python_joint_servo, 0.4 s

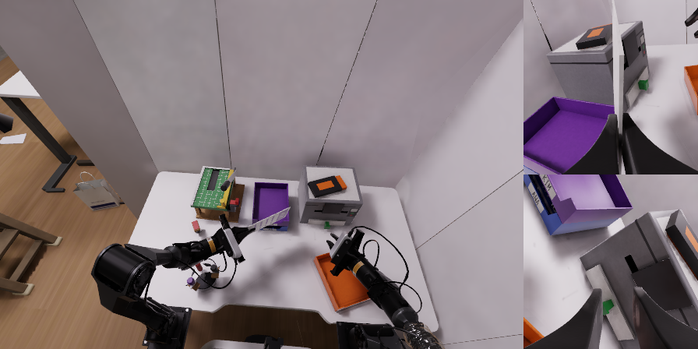R joints 6 57 -14 -60 -19 -5, 265 -211 187, 80 39 -46, 60 -39 70, 21. L joints -22 90 -19 39 -64 -1, 268 64 205, 55 -82 -14, -83 -51 -22, 2. Camera -99 12 972, 62 4 -79, 8 -100 2
right.servo_j([0.097, 0.991, -0.242, -1.050, -0.328, -0.088])
right.gripper.move(0.021)
left.servo_j([-0.381, 1.579, -0.327, 0.682, -1.116, -0.011])
left.gripper.move(0.002)

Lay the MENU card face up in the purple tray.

right.servo_j([0.071, 0.802, -0.390, -0.341, 0.366, -0.348])
right.gripper.move(0.022)
left.servo_j([-0.736, 1.727, -0.470, -0.111, -1.178, -0.476])
left.gripper.move(0.000)
